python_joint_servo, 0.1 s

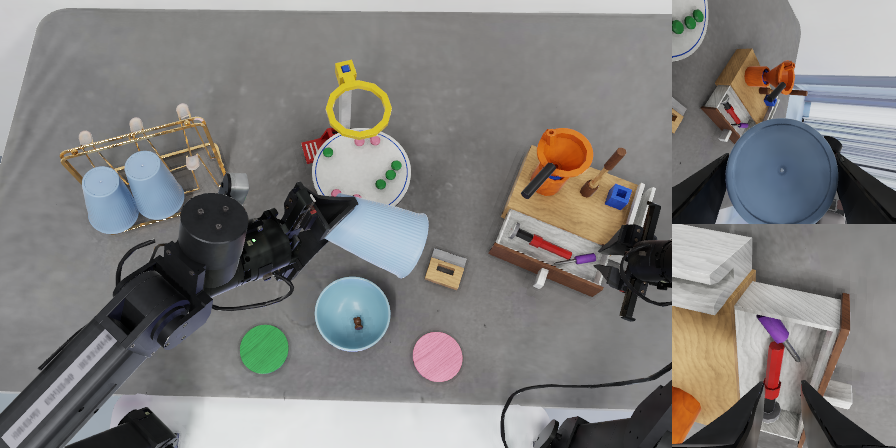R joints -28 88 62 -53 -23 80, 295 -386 92, 31 26 -91, -93 30 -23, 21. L joints -39 68 71 -27 15 -79, 263 22 329, 51 -76 -41, 18 -37 91, 61. Camera -2 2 976, 37 3 -93, 2 -100 -2
right.servo_j([-0.489, 1.538, 1.086, -0.924, -0.409, 1.389])
right.gripper.move(0.021)
left.servo_j([-0.680, 1.195, 1.245, -0.471, 0.262, -1.385])
left.gripper.move(0.061)

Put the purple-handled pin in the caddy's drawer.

right.servo_j([-0.496, 1.528, 1.111, -0.960, -0.412, 1.373])
left.gripper.move(0.019)
